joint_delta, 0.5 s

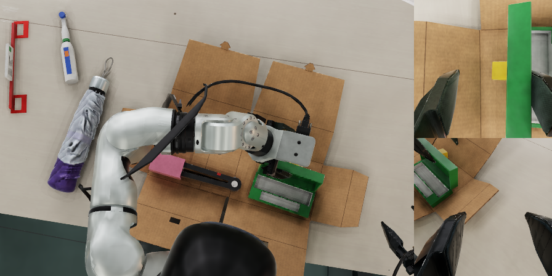R joints 41 -78 -41 -10 59 11 56, 218 -265 127, 57 58 -58, 71 -70 0, 56. L joints -85 35 -71 -3 -56 49 -22, 275 -72 56, 10 -64 -77, -99 -5 -9, 60. Camera 77 26 922, 21 7 -98, 33 -95 0

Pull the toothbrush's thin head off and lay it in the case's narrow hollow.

R500500500500500500500501 L453526553434428577530501
